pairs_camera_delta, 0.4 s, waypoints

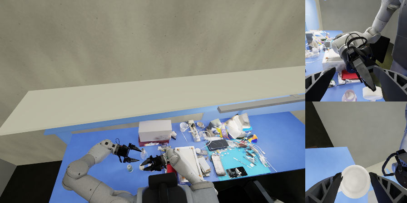R -77 510 1011, -94 33 -9, -27 -89 -37, 47. L -106 412 986, 96 29 3, -18 66 -73, 67. Camera 1288, -4 -69 -73

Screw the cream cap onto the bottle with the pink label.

R: position x=+23 y=-50 z=-12 rotation rx=+16.0 ry=-17.9 rz=+16.0 grip=-18 | L: position x=+0 y=+0 z=+0 rotation rx=+0.1 ry=+0.0 rz=+0.0 grip=+1
